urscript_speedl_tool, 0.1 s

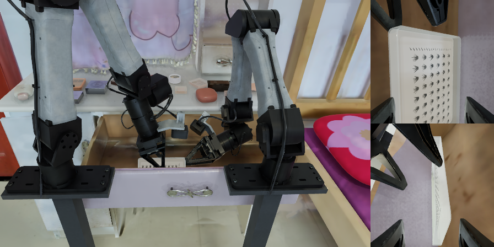R 25 490 562, -88 28 -38, -3 77 63, 50. L -53 475 544, 34 93 -15, 6 -18 -98, 61. Camera 413, 1 55 84, 100 -3 0

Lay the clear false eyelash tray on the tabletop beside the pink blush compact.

speedl(in_tool([-0.012, -0.005, 0.043, 0.00, -0.05, 0.01]), a=5) # right
rq_move(126) # right
speedl(in_tool([0.000, 0.000, 0.000, -0.01, -0.01, 0.03]), a=5) # left
rq_move(100) # left
